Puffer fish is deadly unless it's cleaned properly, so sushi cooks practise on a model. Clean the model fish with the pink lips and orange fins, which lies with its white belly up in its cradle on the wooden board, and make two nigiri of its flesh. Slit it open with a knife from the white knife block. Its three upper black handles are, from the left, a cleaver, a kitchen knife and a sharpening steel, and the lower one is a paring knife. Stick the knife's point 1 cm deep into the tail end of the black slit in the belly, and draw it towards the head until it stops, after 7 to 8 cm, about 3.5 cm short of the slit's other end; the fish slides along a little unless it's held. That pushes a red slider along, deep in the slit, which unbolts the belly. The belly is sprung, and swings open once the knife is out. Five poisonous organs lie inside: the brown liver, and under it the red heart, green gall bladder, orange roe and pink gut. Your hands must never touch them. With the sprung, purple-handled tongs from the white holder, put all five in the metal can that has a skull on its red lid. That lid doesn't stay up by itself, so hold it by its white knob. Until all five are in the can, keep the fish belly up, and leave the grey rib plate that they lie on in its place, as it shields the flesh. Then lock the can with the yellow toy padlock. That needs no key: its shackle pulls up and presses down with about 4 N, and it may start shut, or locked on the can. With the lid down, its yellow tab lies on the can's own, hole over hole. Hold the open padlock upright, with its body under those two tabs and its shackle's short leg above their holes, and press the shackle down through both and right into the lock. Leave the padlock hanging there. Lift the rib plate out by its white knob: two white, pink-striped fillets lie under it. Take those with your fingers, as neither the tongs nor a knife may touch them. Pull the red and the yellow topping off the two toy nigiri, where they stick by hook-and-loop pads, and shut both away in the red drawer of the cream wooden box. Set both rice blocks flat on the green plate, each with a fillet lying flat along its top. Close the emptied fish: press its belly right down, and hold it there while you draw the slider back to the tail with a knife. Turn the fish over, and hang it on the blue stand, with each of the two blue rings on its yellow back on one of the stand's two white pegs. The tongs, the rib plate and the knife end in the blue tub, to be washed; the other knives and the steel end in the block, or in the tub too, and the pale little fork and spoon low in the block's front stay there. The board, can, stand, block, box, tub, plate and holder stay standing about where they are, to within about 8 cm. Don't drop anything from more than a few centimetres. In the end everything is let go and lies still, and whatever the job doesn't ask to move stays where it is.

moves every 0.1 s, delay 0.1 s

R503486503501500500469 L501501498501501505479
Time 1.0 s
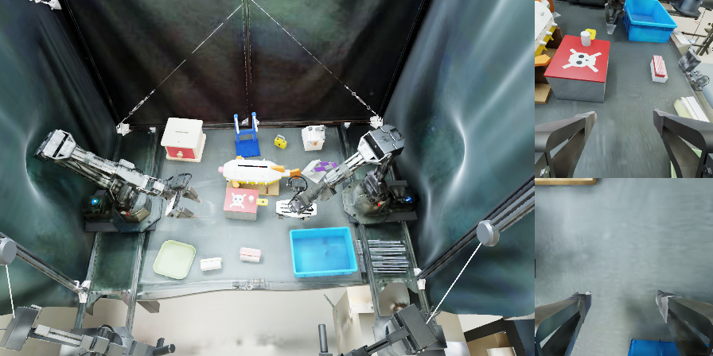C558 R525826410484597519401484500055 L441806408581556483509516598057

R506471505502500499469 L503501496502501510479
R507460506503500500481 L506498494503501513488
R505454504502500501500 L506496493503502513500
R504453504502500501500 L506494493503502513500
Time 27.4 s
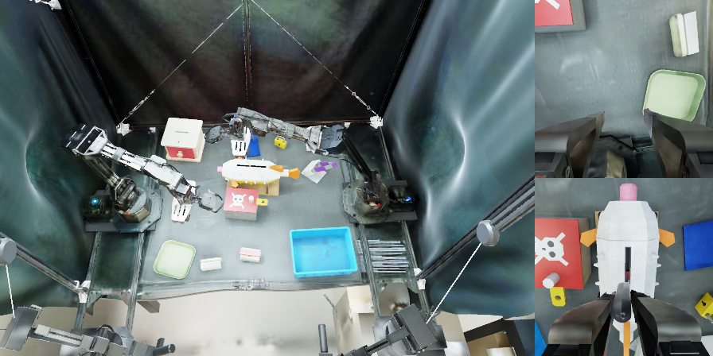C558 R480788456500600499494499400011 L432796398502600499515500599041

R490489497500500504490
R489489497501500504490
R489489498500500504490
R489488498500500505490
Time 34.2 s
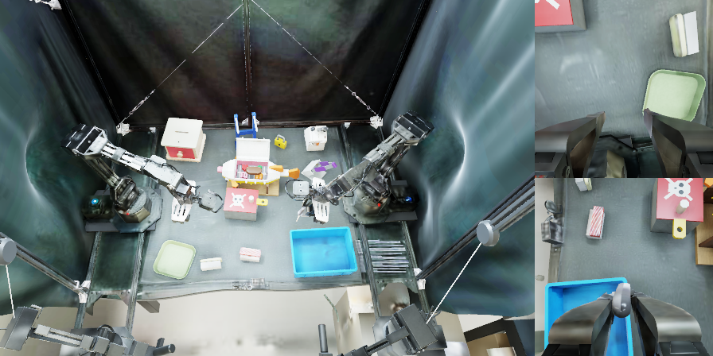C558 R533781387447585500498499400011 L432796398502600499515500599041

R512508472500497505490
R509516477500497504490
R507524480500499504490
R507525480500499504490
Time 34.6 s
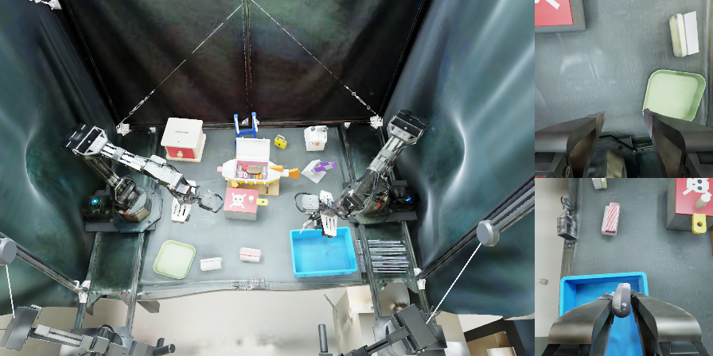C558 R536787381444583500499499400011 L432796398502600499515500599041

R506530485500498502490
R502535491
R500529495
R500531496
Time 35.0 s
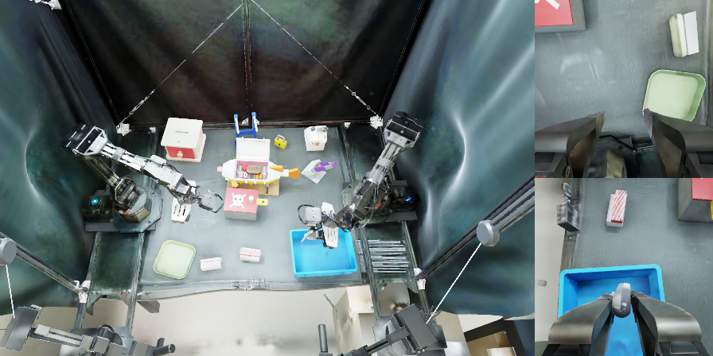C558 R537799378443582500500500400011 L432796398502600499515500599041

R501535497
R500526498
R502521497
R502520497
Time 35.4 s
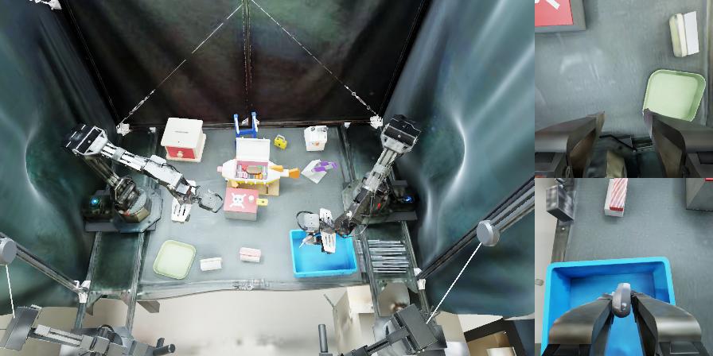C558 R537807378442582500500500400011 L432796398502600499515500599041

R510519495
R517515494
R522513494
R522513493
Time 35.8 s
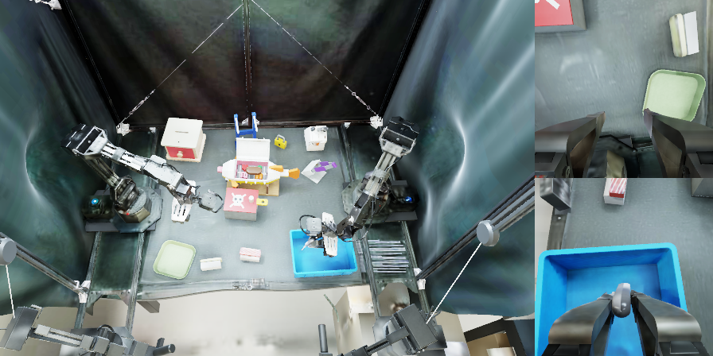C558 R541813376441581500500499400011 L432796398502600499515500599041

R522515494
R524520495
R524525496
R524529497
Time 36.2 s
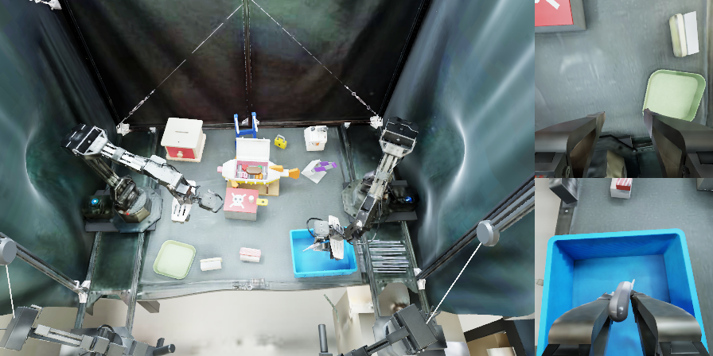C558 R545814374438579498500498400012 L432796398502600499515500599041

R520526499501499496490
R519530501502500495490
R518532503502501495490
R518534502502501495490
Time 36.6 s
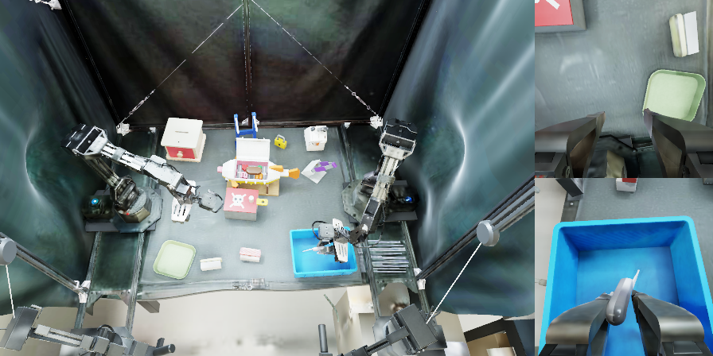C558 R550822374440580499500499400010 L432796398502600499515500599041

R509515500501500498492
R505510499500499499492
R504509500500500500492
R505510500
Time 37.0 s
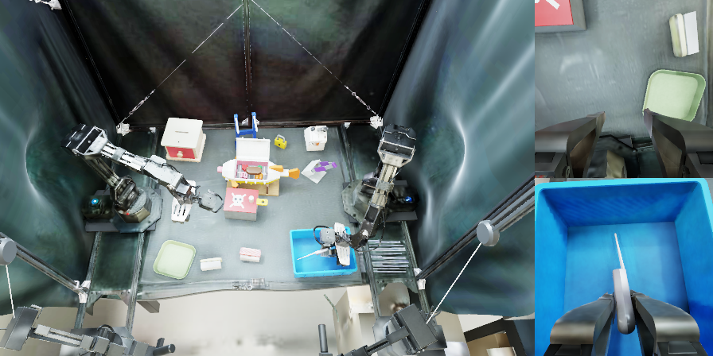C558 R552826373441581499500499400009 L432796398502600499515500599041

R505509501
R504508501
R504508501
R504508501
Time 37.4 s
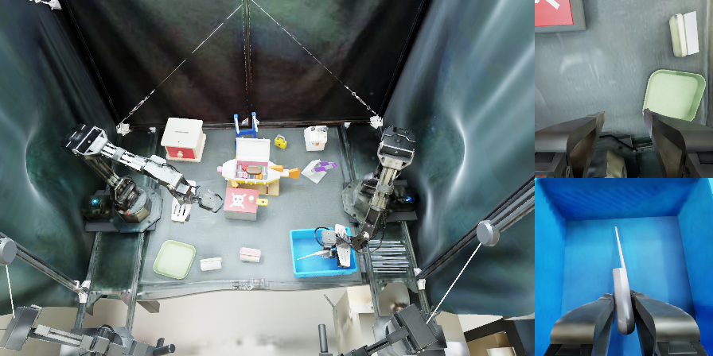C558 R553828373441580499500499400009 L432796398502600499515500599041

R504506501
R503504501
R503503501
R503502500
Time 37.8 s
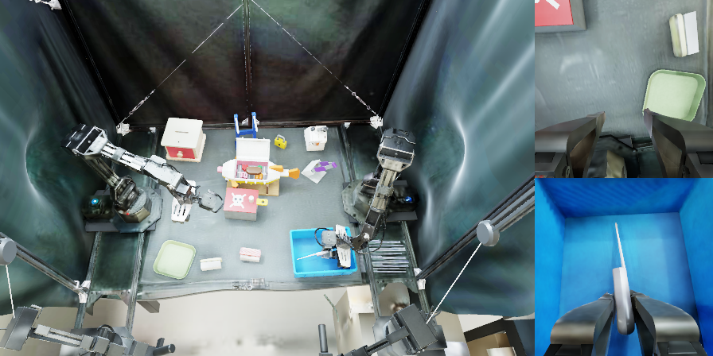C558 R553829373441580499501499400009 L432796398502600499515500599041

R503502501
R503502501500500499514
R503502501500500499514
R502501501500500499511
hold
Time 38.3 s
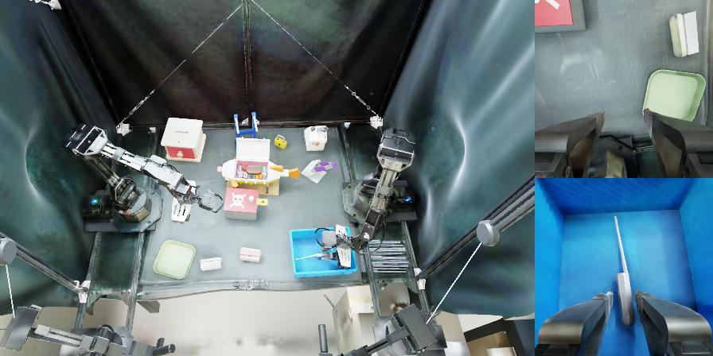C558 R554829373441581499500499400022 L432796398502600499515500599041

hold
hold
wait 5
R501485500
R502470500
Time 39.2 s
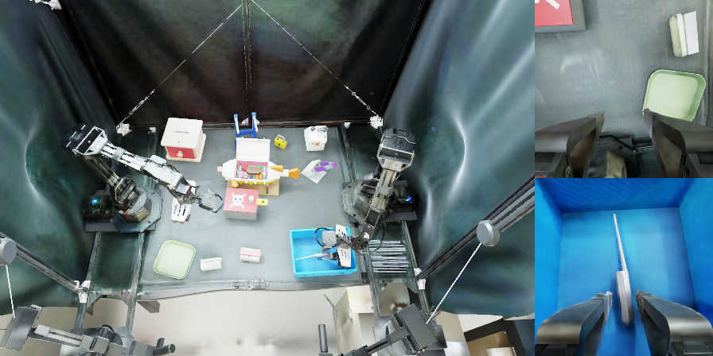C558 R554829374442582500501500400022 L432796398502600499515500599041

R503459499
R503455495
R503454495
R503455496
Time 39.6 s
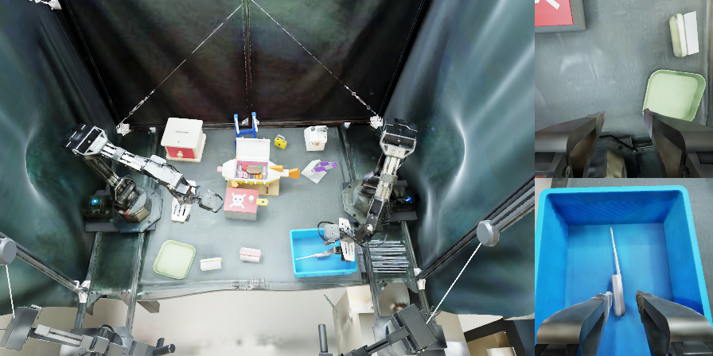C558 R555815375442582501501502400022 L432796398502600499515500599041

R501458505498504501539
R499461514498506501539
R497464518498506501526
R493473525498508501507
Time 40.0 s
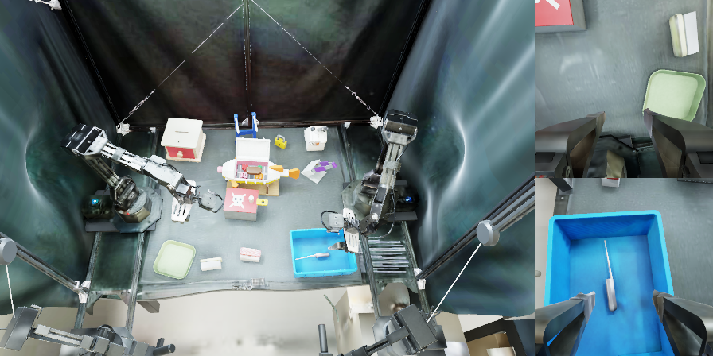C558 R556803380442581503497501400060 L432796398502600499515500599041

R490481532498510501500
R489486536499511501500
R490491540500511501500 L513501507500500503500
R490493540501511501500 L527501514501500505500
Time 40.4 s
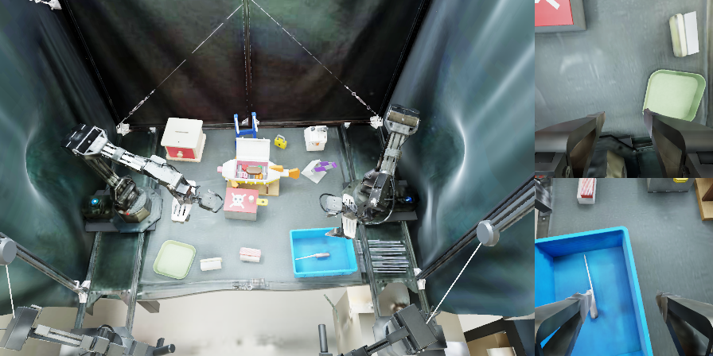C558 R554797392441581508486499401060 L433796398501600500515500599041

R490493540501510501500 L536501519501498507500
R493495527501507501500 L526500513500498505500
R493496527501507501500 L526499512500499505500
R492496530501508501500 L530499514500500505500
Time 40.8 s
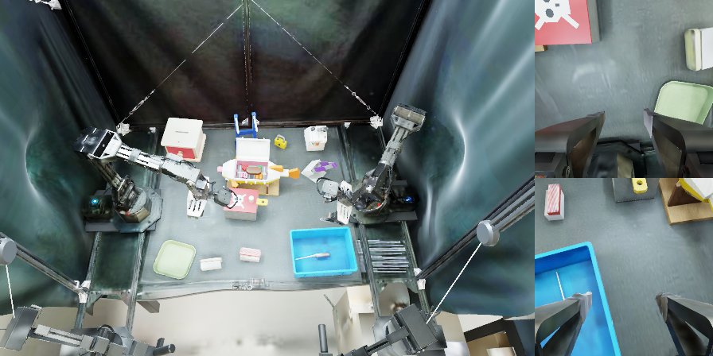C558 R551795403442580514477500403060 L444797404493600501514500599041

R490495539501511501500 L536499518500499506500
R493497528500508500500 L526498513500499504500
R493496527500508500500 L526498513500499505500
R492496530500508500500 L531498514500500505500
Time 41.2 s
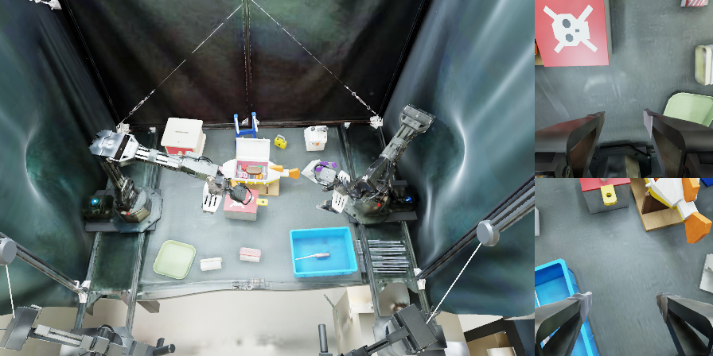C558 R549793416443580520467500406060 L455798410485599502513500599041

R490494538500510501500 L536499518501499506500
R493496527500508501500 L526497514500499504500
R493497527500507501500 L525497514500500504500
R492496529501507500500 L530497515500500505500
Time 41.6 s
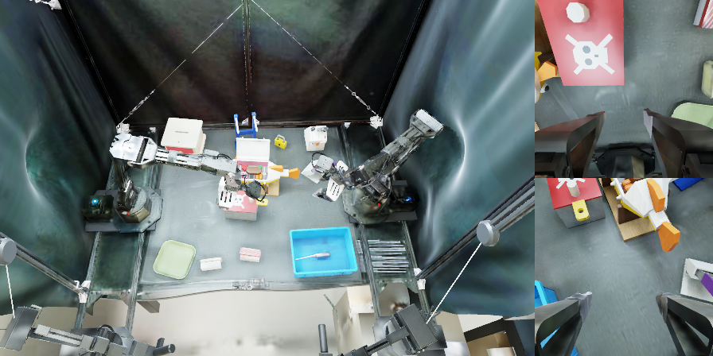C558 R547791425444579525460500409060 L464799414479598502511500599041

R490494538501510501500 L536497518501499506500
R492496527500508501500 L525496514501499504500
R491493526499508501500 L524497513501500503500
R489492530499508501500 L528497513500500503500
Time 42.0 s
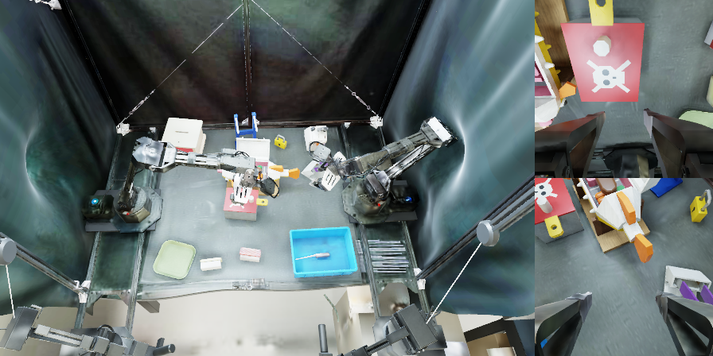C558 R546791438447579531450501413060 L476800419471596503510500599041

R487490539500511502500 L532500514500500504500
R489493541500511503500 L528505512
R491498540500509503500 L524510507
R493500536499508503500 L520509503
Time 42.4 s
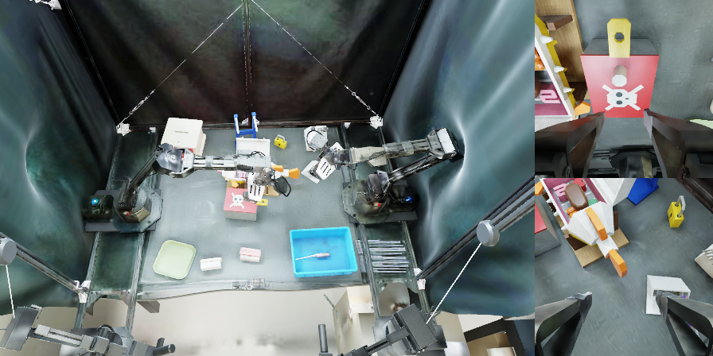C558 R544790450449578537442501419060 L484804423467594504510500600041

R499511531499506502500 L512502502
R506522527499504501500 L505495501
R506520518 L502493501
R508522516 L502492501
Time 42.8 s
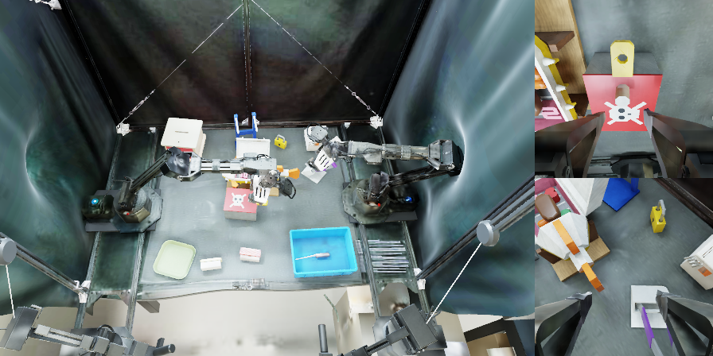C558 R546795460451577540437500422060 L487807423467594504510500600041

R508522513 L501491501
R509523515 L501491501
R505514511 L500492501
R503511508 L500492501
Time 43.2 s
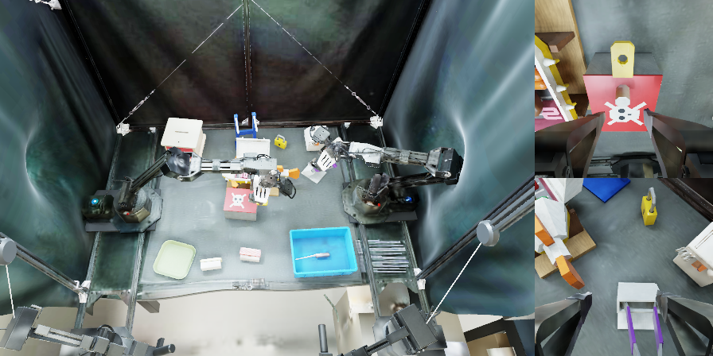C558 R550802465451577540437500422060 L487807423467594504510500600041

R503511507 L500492500
R503511508 L500492500
R503510508 L500491501
R502508507 L500492501
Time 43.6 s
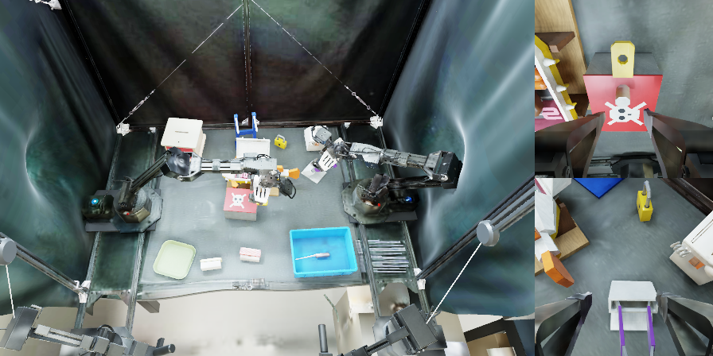C558 R552805466450577540438500422060 L487807423467594504510500600041

R501507505 L500492501
R501506505 L500492500
R500506505 L500492500
R500506505 L500492500
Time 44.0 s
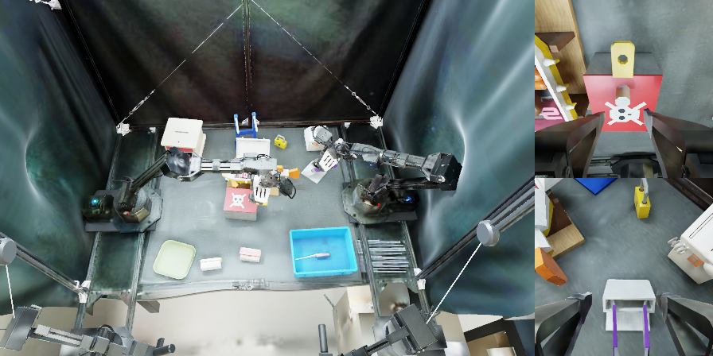C558 R553807467450577540438500422060 L487807423467594504510500600041

R501505505 L500492501
R500503504 L500492500
R499502503 L500492500
R499502502 L500492501
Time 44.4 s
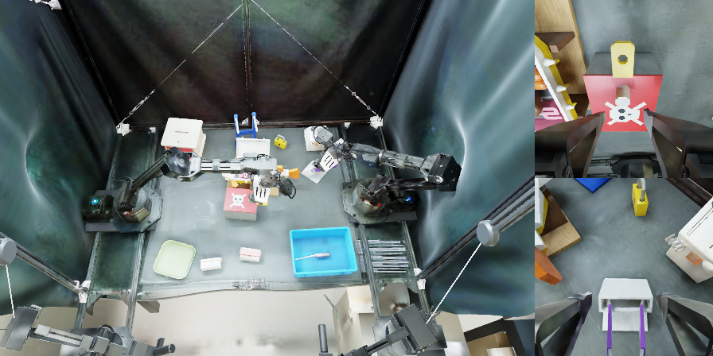C558 R553809468450577540438500422060 L487807423467594504510500600041

R498501502 L500492500
R498501502 L500492500
R498501503 L500492500
R498501503 L500492500
R498500502 L500492501
R499500502 L500492500
R499501502 L500492500
R499501503 L500492500
R499500502 L500493501
R499500503 L500492500
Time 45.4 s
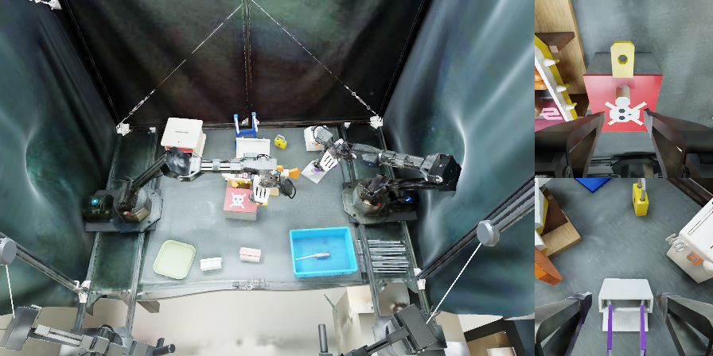C558 R553809468450577540438500422060 L487807423467594504510500599041

R498500502 L500493500
R499501502 L501492500
R498500502 L500492500
R499501502 L501493500
R499500502 L500492501
R498500502 L501492501
R498500502 L501492500
R498500502 L500492500
R498500502 L500493500
R499501502 L501493500
R498500502 L501493500
R498500502 L500492500
R498500502 L501493499
R502504500 L501498500500499499500
R505507497 L501504501
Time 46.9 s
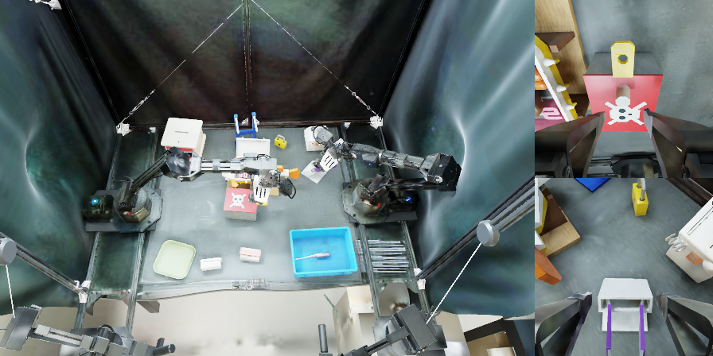C558 R554810467450577539438500422060 L487807423467594504510500599041

R507509495 L500509501
R508509495 L499513501
R504506497 L499509501
R503506497 L499507500
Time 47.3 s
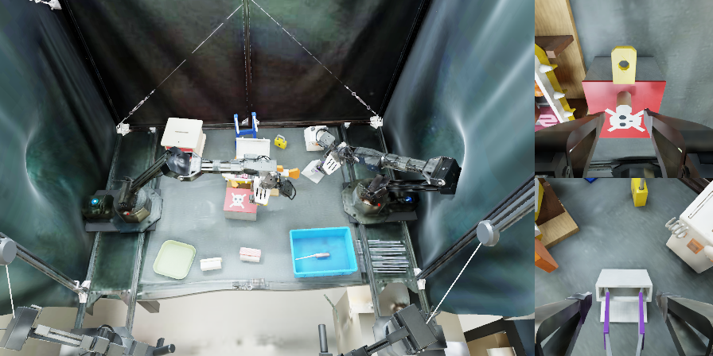C558 R557812466451577540437500422060 L488810423468595504510500599041

R503505497 L499508500
R503505497 L498509500
R501504498 L498506500
R500503498 L498504500
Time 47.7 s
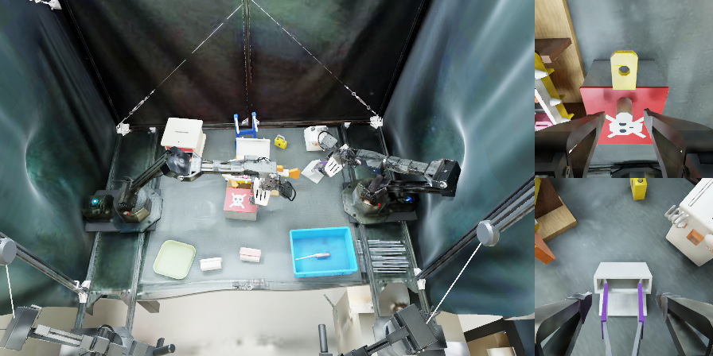C558 R559814465451577540437500422060 L488813424468595503510500599041

R501503498
R501504497
R501504497
R501504497
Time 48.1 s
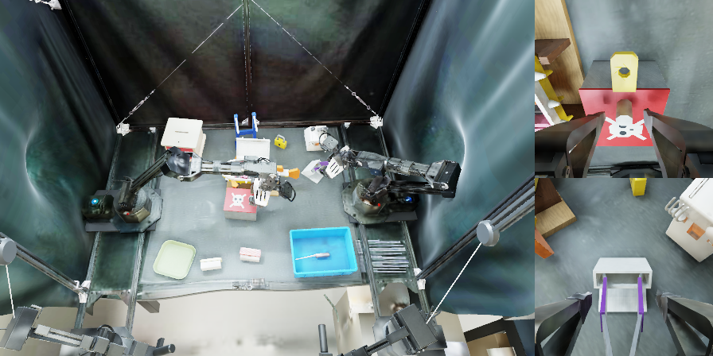C558 R560815464451577540437500422060 L488814424468595503510500599041

R499502499
R498500499
R497500500
R498500500 L500498500
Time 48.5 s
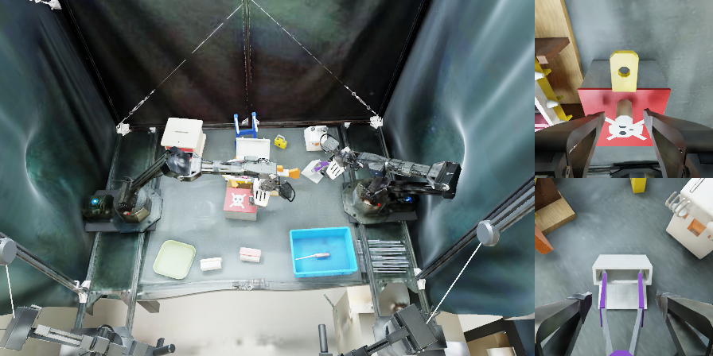C558 R560816464450577540437500422060 L487814424468595503510500600041

R498501500 L501498500
R498500500 L500498500
R498501500
R498500500 L500498500
R498500500 L500498501
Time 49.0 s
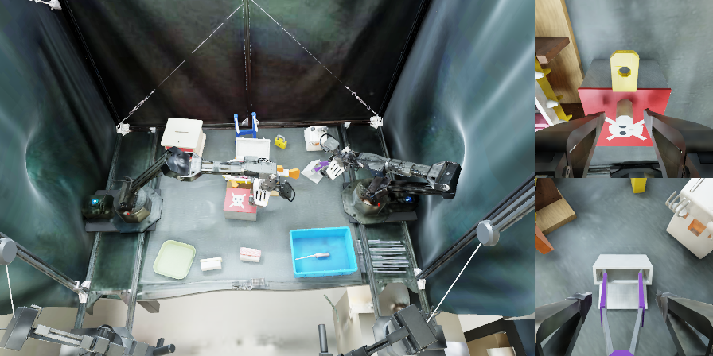C558 R560816463450577540437500422060 L487814424468595503509500600041

R497500500
R498500500 L500498499
R497501500
R497500500
R498501500
R498500500
